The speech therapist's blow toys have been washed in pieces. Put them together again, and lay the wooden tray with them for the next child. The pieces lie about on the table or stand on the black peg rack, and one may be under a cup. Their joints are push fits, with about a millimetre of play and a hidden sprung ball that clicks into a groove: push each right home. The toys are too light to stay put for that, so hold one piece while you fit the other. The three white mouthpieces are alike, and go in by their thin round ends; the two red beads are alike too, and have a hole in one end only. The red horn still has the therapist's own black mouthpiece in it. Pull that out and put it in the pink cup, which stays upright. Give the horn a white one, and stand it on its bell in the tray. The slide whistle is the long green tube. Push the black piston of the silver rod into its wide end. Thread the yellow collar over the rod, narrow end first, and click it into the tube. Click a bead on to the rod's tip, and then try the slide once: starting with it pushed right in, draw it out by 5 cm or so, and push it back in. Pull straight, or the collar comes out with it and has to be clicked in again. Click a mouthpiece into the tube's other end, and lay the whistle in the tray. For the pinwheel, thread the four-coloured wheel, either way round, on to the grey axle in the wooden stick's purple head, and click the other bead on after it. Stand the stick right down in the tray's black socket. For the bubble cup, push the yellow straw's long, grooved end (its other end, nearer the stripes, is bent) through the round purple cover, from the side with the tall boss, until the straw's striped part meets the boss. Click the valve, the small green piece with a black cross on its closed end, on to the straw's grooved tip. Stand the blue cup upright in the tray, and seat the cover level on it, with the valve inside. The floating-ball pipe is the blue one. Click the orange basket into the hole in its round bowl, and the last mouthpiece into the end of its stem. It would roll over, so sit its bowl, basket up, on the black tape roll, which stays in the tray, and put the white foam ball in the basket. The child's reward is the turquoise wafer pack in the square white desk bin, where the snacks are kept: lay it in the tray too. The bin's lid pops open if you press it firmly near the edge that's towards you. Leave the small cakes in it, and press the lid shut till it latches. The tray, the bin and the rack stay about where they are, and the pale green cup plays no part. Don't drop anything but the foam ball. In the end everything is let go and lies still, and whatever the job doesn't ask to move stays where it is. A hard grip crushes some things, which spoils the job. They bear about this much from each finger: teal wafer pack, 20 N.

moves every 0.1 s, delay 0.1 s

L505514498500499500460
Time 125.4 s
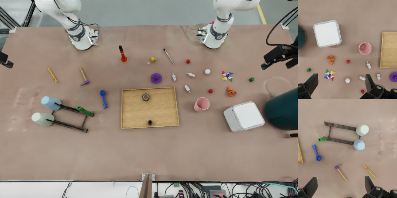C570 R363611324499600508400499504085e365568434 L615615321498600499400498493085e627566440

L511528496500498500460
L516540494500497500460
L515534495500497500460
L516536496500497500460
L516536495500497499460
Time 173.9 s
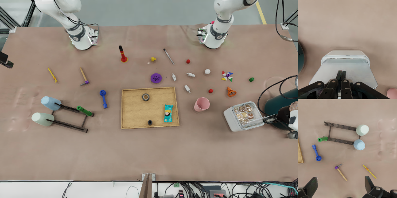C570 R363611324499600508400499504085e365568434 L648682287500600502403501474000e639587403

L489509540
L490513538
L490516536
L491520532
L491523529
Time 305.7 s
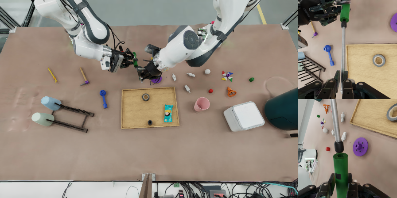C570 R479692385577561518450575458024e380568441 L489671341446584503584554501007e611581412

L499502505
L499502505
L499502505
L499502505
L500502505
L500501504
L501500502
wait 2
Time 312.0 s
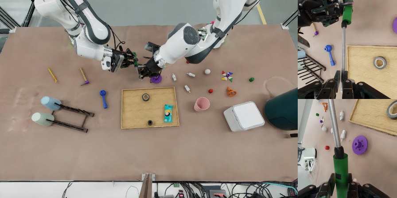C570 R479693386576562519449575458024e380568441 L488671344445583499583555503007e612579414

R499495495 L497493494499502498494
R499497498 L498495496499502498494
R498498500 L499499497499502497494
R498499502 L499501499500502497494
R498499502 L499501499500502497494
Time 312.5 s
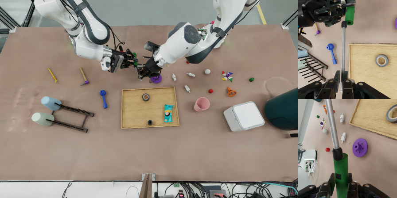C570 R480692384577562518449575458024e380568441 L488669343444583499583556503007e612579414

R498499502 L499501499500502497494
R498499502 L499501499500502497494
R498499502 L499501499500502497494
R498499502 L499502499
R498499502 L498502498
R498499503 L498503498
R498499503 L498503498
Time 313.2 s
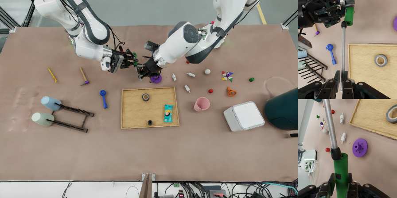C570 R480692384577562518449575458024e380568441 L488669343445584499584555502007e612579414

R499499503 L498503498
R499499503 L498503498
R499499503 L498503498
R499499503 L498503498
R499499503 L498503498
R499499503 L498503498
R499499503 L498503498
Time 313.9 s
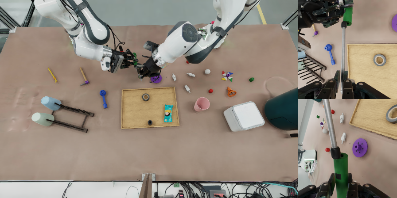C570 R479692384577562518449575458024e380568441 L488669343447585499585553501007e611579414

R499499503 L497503499
R499499503 L497503499
R498499503 L497503499
R498500502 L497502499
R499500502 L497502498
L498501498
L498501498
L498500498
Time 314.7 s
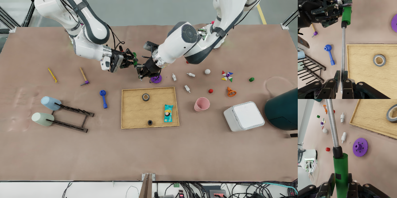C570 R479691385577561518450575458024e380568441 L488669343447585500585553501007e611579414

L498500498
L499499496
L499498493
L499498493
L499498493
L499498493
R500501502 L498497494
R500502502 L499497495
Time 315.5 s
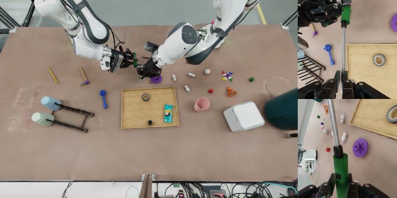C570 R479691384577561518450575458024e380568441 L488669342447585500585553501007e611580413

R500502502 L499497496
R500501501 L499498496
R500501501 L499498496
L499498496
L499498496
L499498496
L499498497
L499498498
L500499499
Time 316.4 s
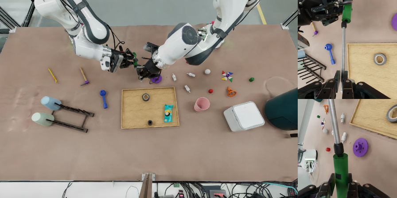C570 R479691385577561518450575458024e380568441 L488669342447585500585553501007e611580413

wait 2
R499509502503501507490 L502496491
R499518503506502514490 L503493483
R499525504508503520490 L513487474
R502529502508503523490 L520484468
R507524499506503518490 L520486473
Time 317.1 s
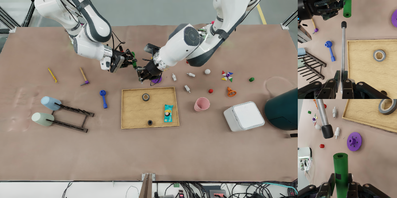C570 R476695387569569521441571463024e380568441 L490667337447585499585553502007e612580412

R509526496506504518490 L528486478
R509529495506505520490 L534487484
R509526493505504516490 L528490492
R511527493504505517490 L528488497
R511530494505505519490 L527486502e519489512
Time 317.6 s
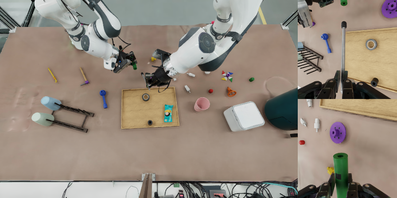C570 R475701389553581525424558470024e383569438 L500664327448585499585552502007e615581411

R509533494505506523490 L520486507e517489512
R511534494505507524490 L514488510
R512535493504508524490 L510495512
R512536494504508524490 L506499513
R511536495504508524490 L505500513
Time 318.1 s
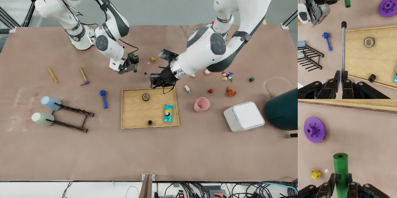C570 R474711390529592527409535479024e389573433 L504660325446584500584554502007e619580410

R510536494503507524490 L506499512
R510536493502507524490 L506499511e509494507
R510536493501507523490 L506499510e510494506
R511529493501505517490 L507499510
R511527492500503510490 L506501508
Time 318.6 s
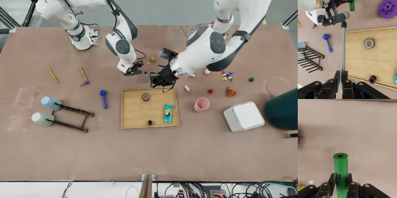C570 R474720391503596529401507488024e399579427 L504660326446584500584554501007e620580410

R509525491500502505490 L505503507
R506522491499501503490 L504503508
R506520492 L504503508
R507519492 L504502507e509498501
R509518493 L504502507e509499501
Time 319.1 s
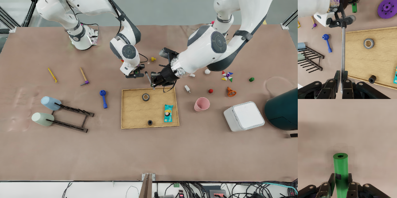C570 R474726391498595530401502490024e404583424 L505660326446584500584554501007e621580410

R509518492 L503502507
R510518492 L502503506
R510518492 L502504506
R510517492 L501503507
R510515492 L501503507
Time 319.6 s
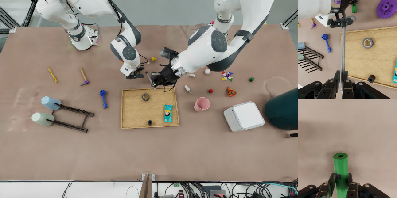C570 R474729391498595531400501490024e405584423 L505660326447585500585553501007e622580410

R510513493 L501503507
R510511493 L501503506
R510511493 L501503506
R510511493 L501502505
R509511493 L501502504
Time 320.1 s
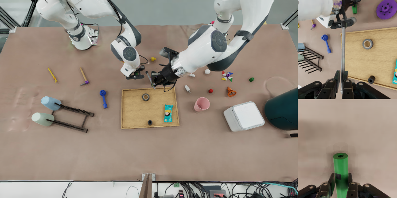C570 R474730391498595531400501490024e405585423 L505660327447585500585553501007e622580410

R509511493 L501501503
R509511493 L501501503
R509511493 L501501502
R509511493 L501501502
R509510494
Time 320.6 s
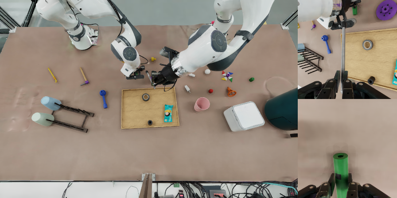C570 R474730390498595530401501490024e405585423 L506660327447585500585553501007e623580410

R507508496
R504504498
R502501498
hold
hold
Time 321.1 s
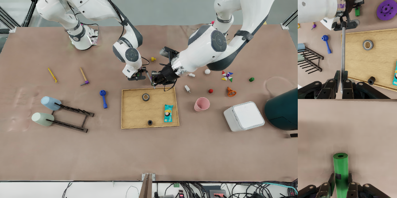C570 R476732389498596529401501490024e407587421 L505661328446584500584554501007e623580410

hold
hold
R500501500500500500527
R500501500500500500527
R500501500500500500527
R500501500500500500518
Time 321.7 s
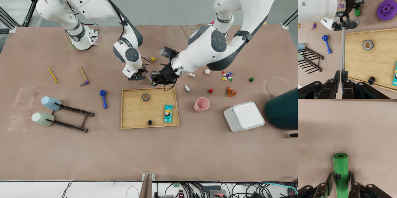C570 R476732389498596529401500490043e407587421 L505661328446584500584554501007e623580410

R500500500500500500507
hold
hold
hold
hold
hold
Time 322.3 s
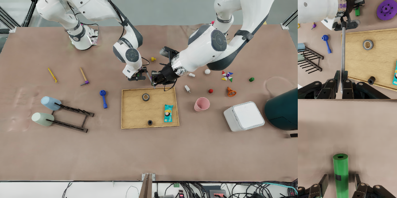C570 R476733389497596529401500490050e407587421 L505660328446584500584554501007e623579410

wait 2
R500492499
R500486497
R500476495
R498467495
R496459494
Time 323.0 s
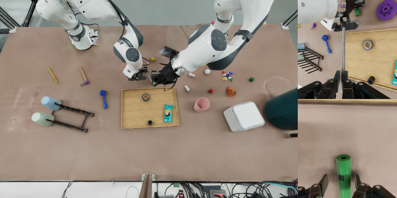C570 R478731388498596528401501490050e407587422 L506660328446584500584554501007e623579411

R494454494
R483460496501492499492
R473468499501484498492 Le505502496
R464476502502477496492 Le505503496
R458481505503474495500
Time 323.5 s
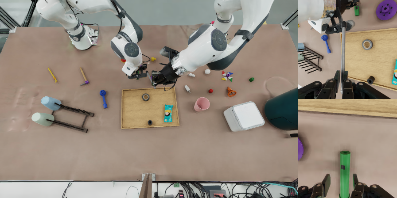C570 R477719384497596527402502482042e402582424 L506660328447585499585553501007e623579411

R455482507503472494500 L498500501
R455481509503472494500 L496500501
R455479510502471494500 L496500501
R456479511502471494500 L496500501
R456478511502471494500 L496500500
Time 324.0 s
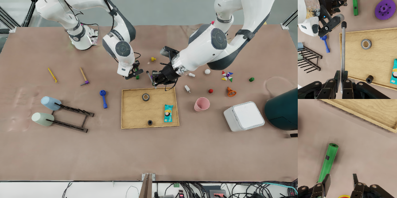C570 R465715383495596527413509452042e396578427 L507660328448585499585552501007e624579411

R456479511503471494500 L496500500
R456479510503471494500 L496500500
R456480510503471494500 L496500500
R457480510503471494500 L496500500
R457480511503471494500 L496500499e507506492
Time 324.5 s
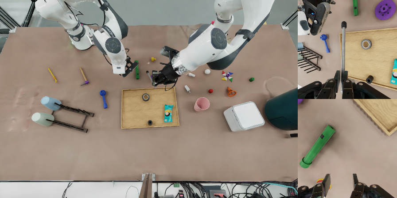C570 R453710383492596527436516425042e389573432 L507660328448585499585552501007e624579411

R457480511503471494500 L497501499e507506491
R457480511503471493500 L497501499
R457480512503471493500 L496502499
R457480512504472494500 L496502499
R457480514504472494500 L495502500
